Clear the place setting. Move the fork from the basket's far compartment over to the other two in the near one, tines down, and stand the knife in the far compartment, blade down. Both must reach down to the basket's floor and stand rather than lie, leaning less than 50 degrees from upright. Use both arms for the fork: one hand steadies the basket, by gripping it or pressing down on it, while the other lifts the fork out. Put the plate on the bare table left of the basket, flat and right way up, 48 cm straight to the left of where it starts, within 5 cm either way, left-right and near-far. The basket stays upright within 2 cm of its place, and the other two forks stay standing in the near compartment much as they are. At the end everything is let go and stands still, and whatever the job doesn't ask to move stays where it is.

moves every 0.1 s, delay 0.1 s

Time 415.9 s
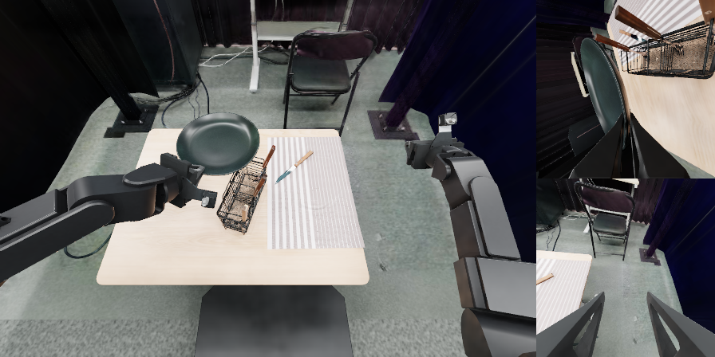C561 R608624350512553584599484496060e599600232 L460614323537561570474579445009e378564251

L457526505499496502493
L461523505498495504493
L464524504499495504493
L468524504500497501493
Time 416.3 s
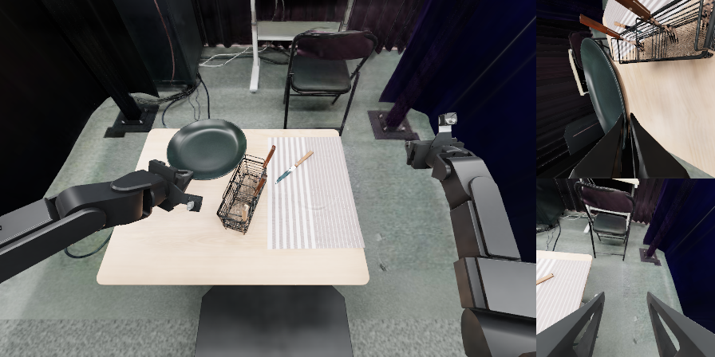C561 R608624350512553584599484495060e599600232 L451620324536561571474579445009e376561247

L461532502498496502493
L463527502498496504493
L465529500498496504493
L468529500499497502493
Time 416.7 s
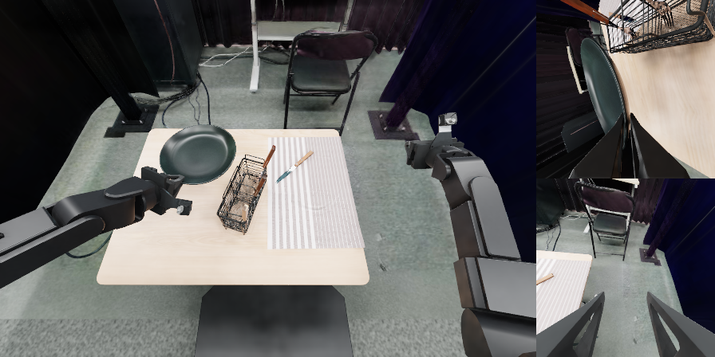C561 R608624350512553584599484495060e599600232 L442628325536560571475580445009e375561245

L465538498497496502493
L471532497497496504493
L474533497497497503493
L478534498
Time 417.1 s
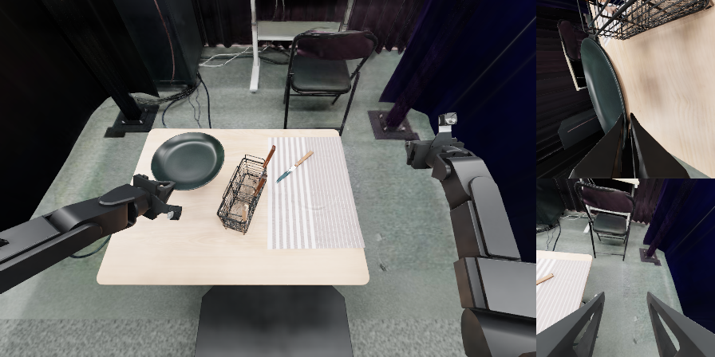C561 R608624350512553584599484495060e599600232 L434637325534562571473579444009e376563243

L474541498499496501493e509519494
L478536495497496502493e508517494
L480535494497496501493
L480533499499497500493
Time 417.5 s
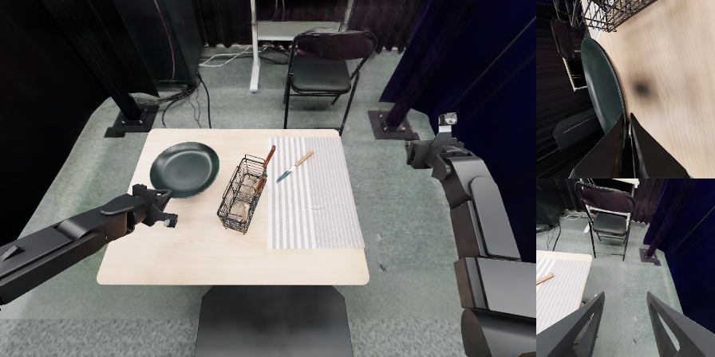C561 R608624350512553584599484495060e599600232 L428648323534563570473578444009e378567243

L477537502499495500493
L480530499498496502493
L484529498497496503493
L490528498497498502493
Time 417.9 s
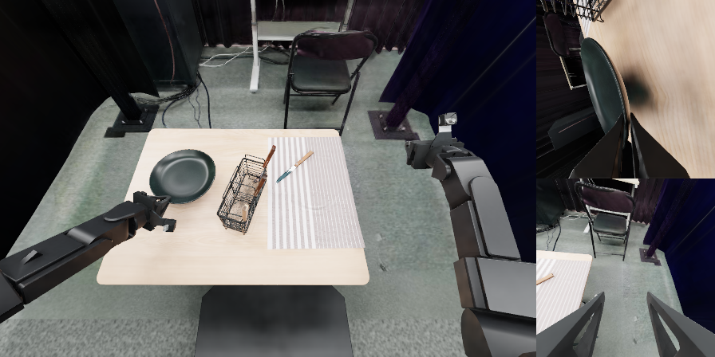C561 R608624350512553584599484495060e599600232 L422657324532563571473578443009e381572243

L495530498496498501493
L495521500497497501493
L494514501499498501493
L494512502499498501493
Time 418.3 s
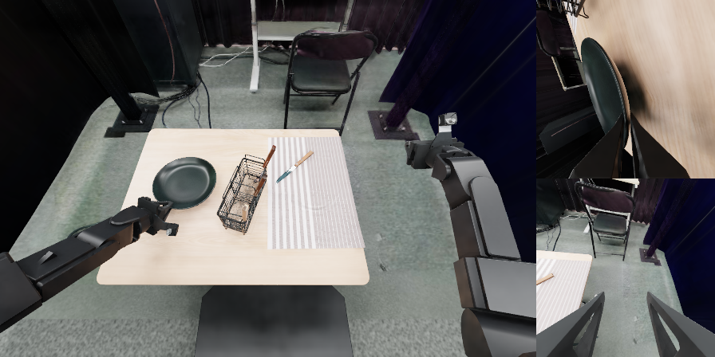C561 R608624350512553584599484495060e599600232 L422665323531565569473576441009e384576244

L496514501498498501493
L497515500
L498511500
L497511500499498501514
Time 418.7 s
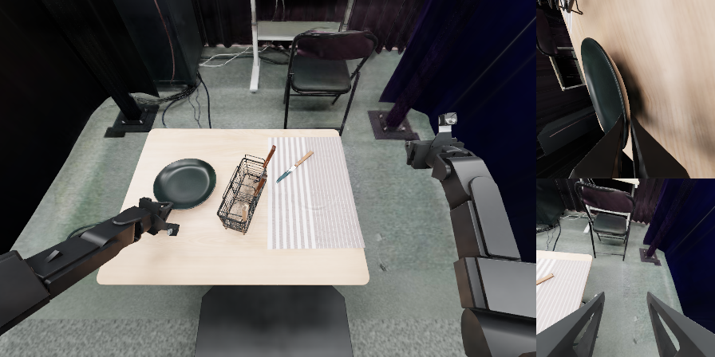C561 R608624350512553584599484495060e599600232 L422668323531566568473575440009e385577245

L496511500
L498511500
L496515496498498500500
L496516495498498500500
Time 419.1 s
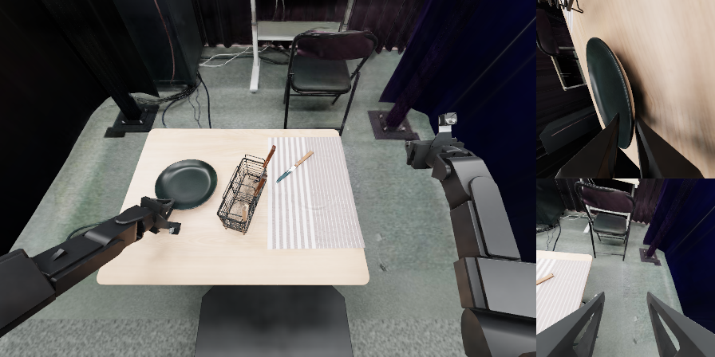C561 R608624350512553584599484495060e599600232 L422668325532564570473576441022e387578246

L495516495497498501500
L496513495497498501500
L495510496498498501500
L496509496
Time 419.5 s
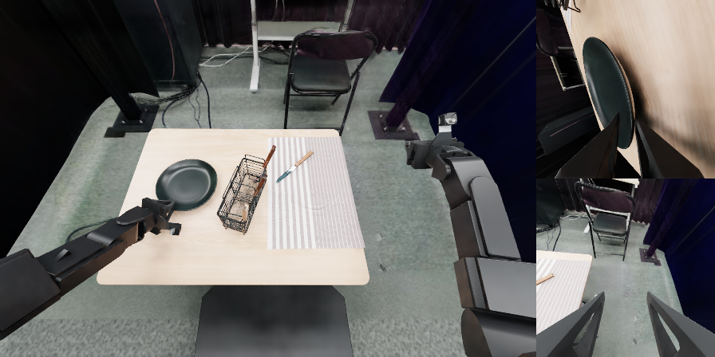C561 R608624350512553584599484495060e599600232 L422670325531565569473576441022e388579246

L496509496498498501500
L497509495498498501500
L498507496
L498505496
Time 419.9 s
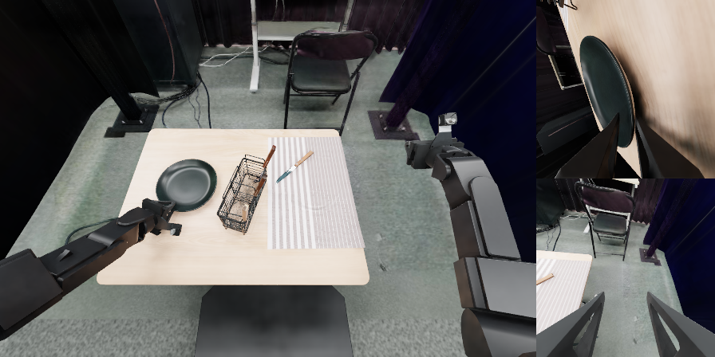C561 R608624350512553584599484495060e599600232 L422671325530566569474575440022e388580246

L498504496
L499503497
L499502499
hold
hold
